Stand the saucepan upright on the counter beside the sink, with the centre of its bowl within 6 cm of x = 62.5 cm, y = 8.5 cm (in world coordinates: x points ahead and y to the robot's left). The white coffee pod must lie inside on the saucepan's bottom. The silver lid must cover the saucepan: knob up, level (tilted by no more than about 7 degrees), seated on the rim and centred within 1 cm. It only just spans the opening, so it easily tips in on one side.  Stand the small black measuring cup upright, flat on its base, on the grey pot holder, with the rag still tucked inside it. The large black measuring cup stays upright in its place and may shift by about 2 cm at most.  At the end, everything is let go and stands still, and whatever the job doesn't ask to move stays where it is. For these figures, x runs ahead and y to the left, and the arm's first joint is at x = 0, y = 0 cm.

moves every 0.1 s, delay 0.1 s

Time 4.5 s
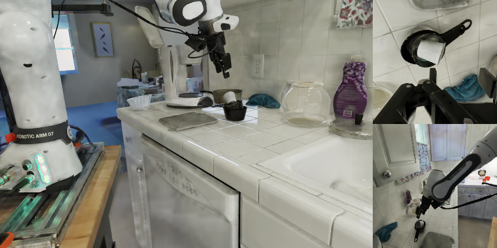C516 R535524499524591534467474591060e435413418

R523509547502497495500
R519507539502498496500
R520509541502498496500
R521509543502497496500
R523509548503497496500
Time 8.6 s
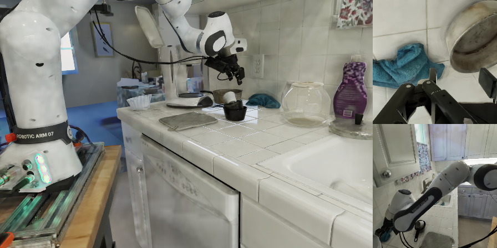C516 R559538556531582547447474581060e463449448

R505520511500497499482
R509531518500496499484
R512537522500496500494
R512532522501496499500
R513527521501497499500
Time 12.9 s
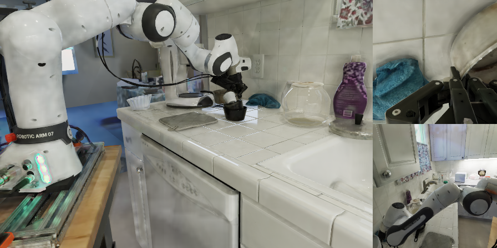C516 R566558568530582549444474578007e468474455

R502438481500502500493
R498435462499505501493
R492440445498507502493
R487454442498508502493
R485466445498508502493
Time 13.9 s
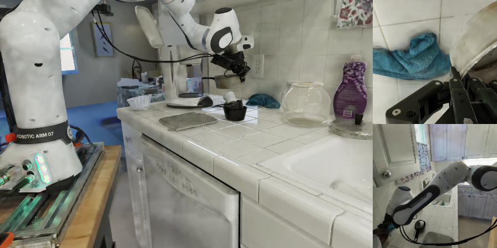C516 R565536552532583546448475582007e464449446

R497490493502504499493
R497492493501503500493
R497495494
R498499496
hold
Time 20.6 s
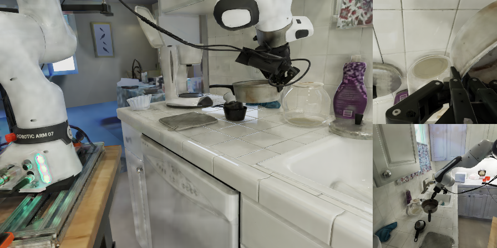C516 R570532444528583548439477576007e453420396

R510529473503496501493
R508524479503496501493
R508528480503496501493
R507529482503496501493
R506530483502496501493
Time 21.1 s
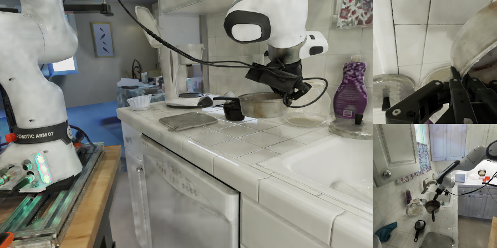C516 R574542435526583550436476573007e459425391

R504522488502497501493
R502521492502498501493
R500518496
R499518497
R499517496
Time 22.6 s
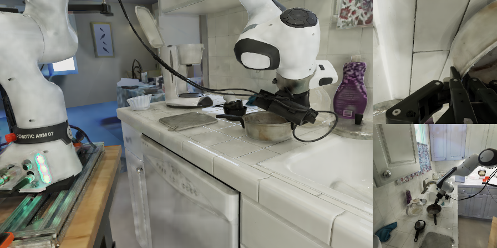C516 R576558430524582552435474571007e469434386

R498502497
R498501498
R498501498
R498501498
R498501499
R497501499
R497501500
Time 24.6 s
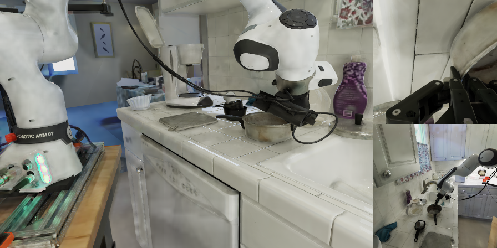C516 R576558430524582552435474571007e468434386

hold
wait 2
R501500500500499500535
R501500500500499500535
R501500500500500500534
R503498500500500500525
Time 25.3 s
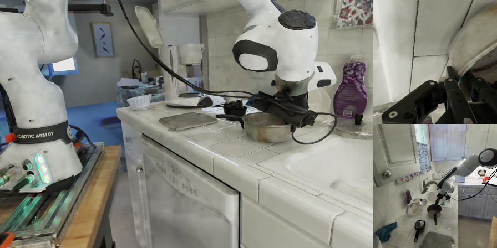C516 R575559430524582552434474571025e468434386

R504497500500501500516
R504497500500501500507
R504497500
R504497500
R503498500
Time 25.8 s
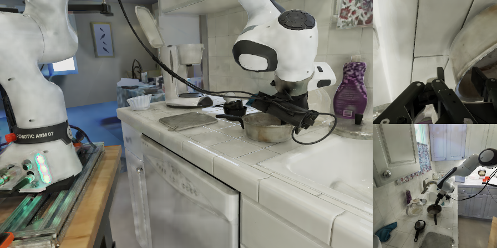C516 R575558430524582552434475571042e468434386

R502499501
hold
hold
hold
R497491494
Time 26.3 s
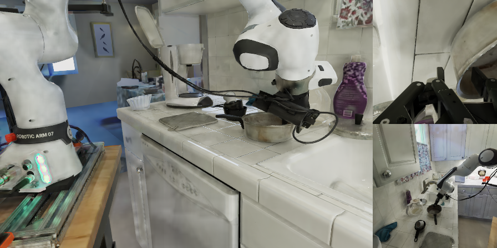C516 R576558430524582552434474571042e468434386

R494481487
R485464488499495500526
R474452492498490499526
R467457508497485499524
R462469522495481498515
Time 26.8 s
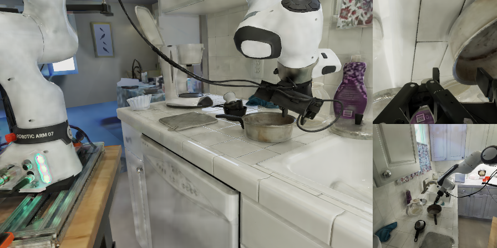C516 R575549428524582552432476569057e464430387

R464483528496481497506
R465492535495480497500
R467496537495479497500
R471497534496480497500
R472495535496479496500
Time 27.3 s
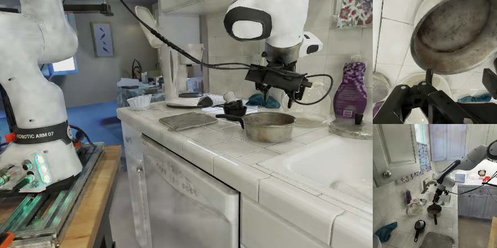C516 R566541440516584552419482555068e458424392

R472493535496478496500
R473494531496480496500
R473493533496480496500
R472493535495479496500
R473493532496480497500
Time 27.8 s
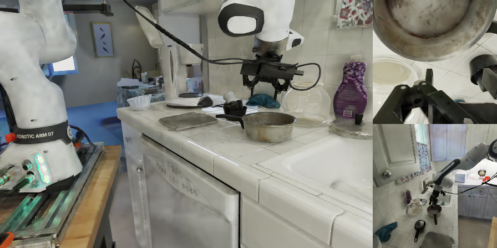C516 R559538456508586550407489534068e456422397

R473493533496479497500
R473492534496479496500
R476493531496480496500
R477492533496479496500
R477492535496479496500
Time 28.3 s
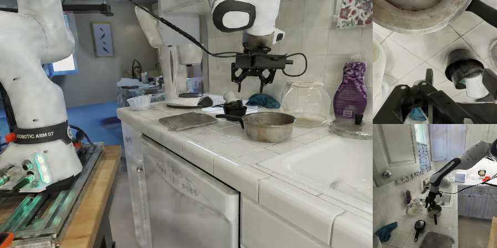C516 R552536469502589546401494516068e455421401

R479492533496480497500
R482492530497481497500
R484493526498483498500
R487494521498485498500
R490495517498487499500
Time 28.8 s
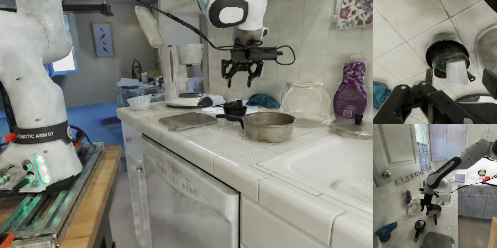C516 R545533483496591541400498495068e454420406

R491496514499489499500
R494498509500491500500
R495499507500492500500
R495499507500492500500
R495499508500492500500
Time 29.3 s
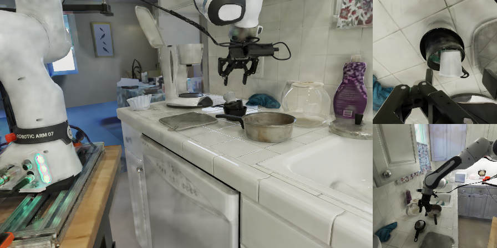C516 R543532487495592539401500489068e454420407

R494499510500491500500
R494499510500491500500
R496500508500493500500
R497501505500494500500
R499502503500495501500
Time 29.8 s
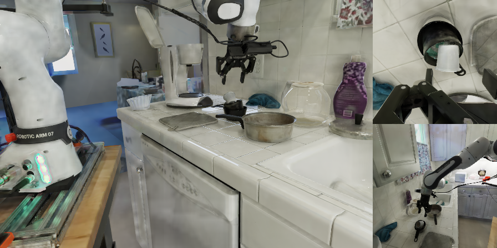C516 R542531489494592538401501484068e454420408

R499502502501496501500
R499502502501496501500
R499502502501496501500
R500502502501496501500
R501502501
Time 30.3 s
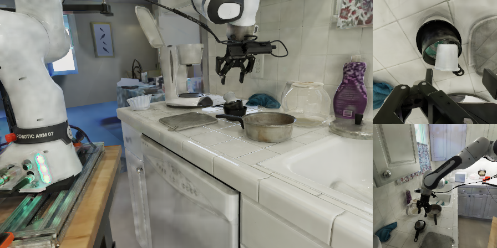C516 R541531490493592538402500481068e454420408

R501501501
hold
hold
hold
hold
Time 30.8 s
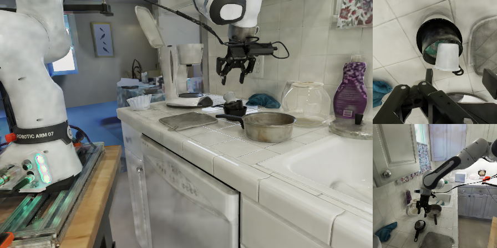C516 R542532490492592538402500479068e455421408

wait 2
R501506503501505500500
R502513507501509500500
R502523512502509500500
R501530515502508500500
R499527514501506500500
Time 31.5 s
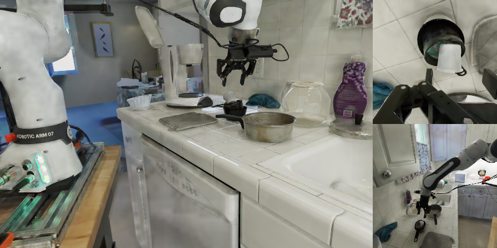C516 R542534491493592539402500482068e457422408

R499525513500505500500
R500522511500505499500
R502519509499505498500
R503516507499504498500
R503515506499504498500
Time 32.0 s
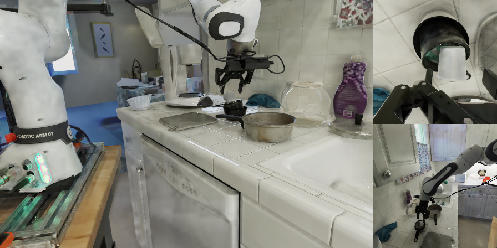C516 R541542495492591541401498484068e461426409

R503514505499504498500
R503513505499504498500
R503513505499504498500
R503513505499504498500
R504512504499504498500
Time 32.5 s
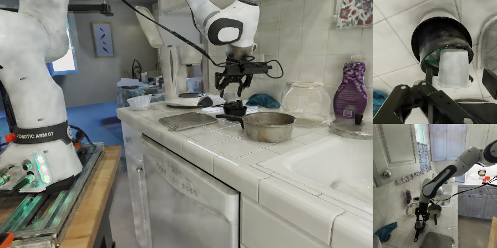C516 R541546497492591541401498484068e463428410

R504509503498503498500
R504507502498503498500
R505504503499504498500
R505503503499504498500
R505503503499504498500
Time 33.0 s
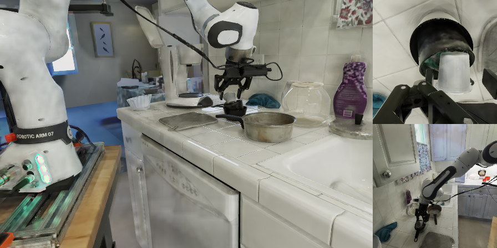C516 R540547497492591541401499484068e464428410

R505503502499504498500
R503503502499503498500
R502502501
hold
hold
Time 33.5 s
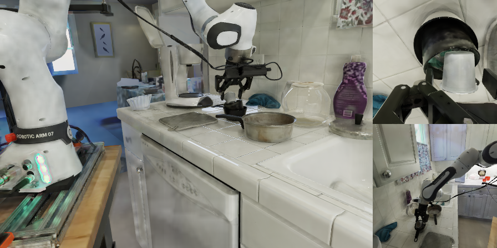C516 R542548498495591540401500487068e464429411

R499501498
R499500498
hold
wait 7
R499499500500500500460
R499499500500500500460
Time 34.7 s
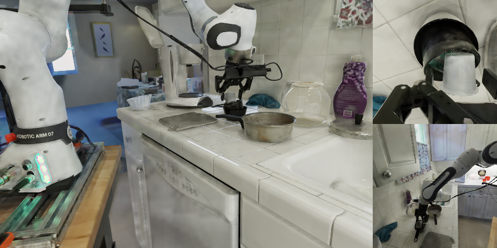C516 R542548498495591540401500488066e464429412

R499499500500500500460
R499499500500500500460
R499499500500500500460
R500499500500500500462
R500499499500500500464
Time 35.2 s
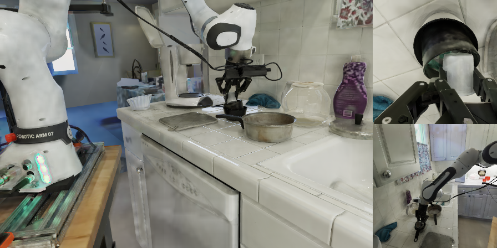C516 R542548498495591540401500488036e464428411

R500499499500500500464
R500499499500500500464
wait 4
R500488499
R500477499
R504471486497502501490
R507469473494504502490
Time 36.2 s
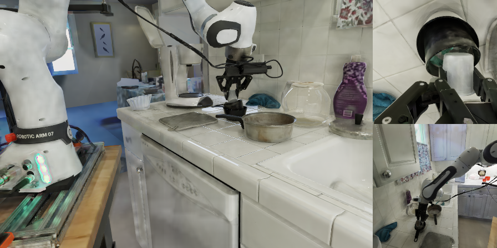C516 R543544497497592540401502488036e462427411

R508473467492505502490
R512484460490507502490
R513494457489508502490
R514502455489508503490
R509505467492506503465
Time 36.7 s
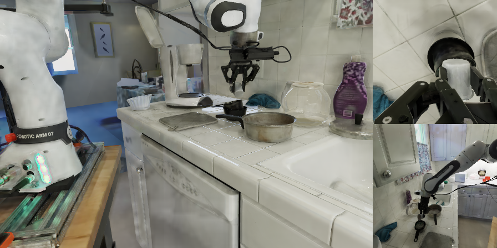C516 R548538483500595530400501497025e457423409

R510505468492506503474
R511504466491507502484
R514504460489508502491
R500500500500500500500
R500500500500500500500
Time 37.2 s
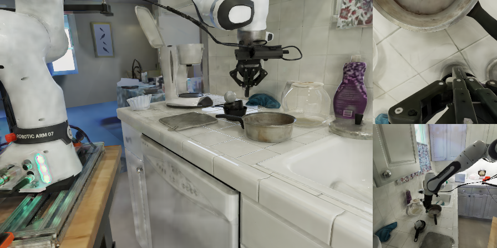C516 R552540470501598522400500504000e457422408

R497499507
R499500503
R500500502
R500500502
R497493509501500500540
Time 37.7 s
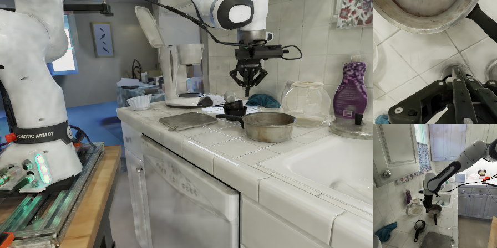C516 R551540471501598522400500504000e456422408

R494487516502500500540
R489481529504499500540
R484479538505499501540
R483481538505499501540
R483486536506499502539
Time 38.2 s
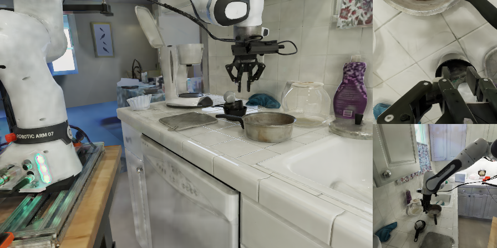C516 R549536478502597524400501502033e454421410

R485492532506499502530
R487495527506499502521
R490498523506499502512
R492498520505499501500
R495499516505499501500
